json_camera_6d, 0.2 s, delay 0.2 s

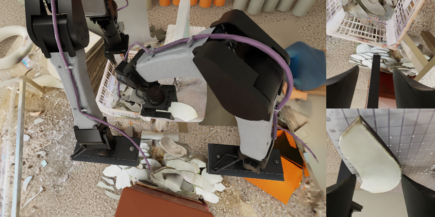R 33 3 601, 23 38 89, 19 -92 35, 68. L -194 -217 742, 5 32 95, 100 -7 -3, 52. Camera 1073, -5 -39 -92
{"right": {"position": [0.033, 0.003, 0.601], "rotation": [-0.955, -0.088, 0.282, 0.187, -0.919, 0.347], "gripper": 0.068}, "left": {"position": [-0.194, -0.217, 0.742], "rotation": [-0.055, -0.946, 0.320, 0.997, -0.068, -0.028], "gripper": 0.052}}

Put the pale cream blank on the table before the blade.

{"right": {"position": [0.026, 0.001, 0.599], "rotation": [-0.963, -0.110, 0.248, 0.200, -0.905, 0.376], "gripper": 0.062}, "left": {"position": [-0.194, -0.217, 0.742], "rotation": [-0.055, -0.946, 0.321, 0.997, -0.067, -0.028], "gripper": 0.051}}
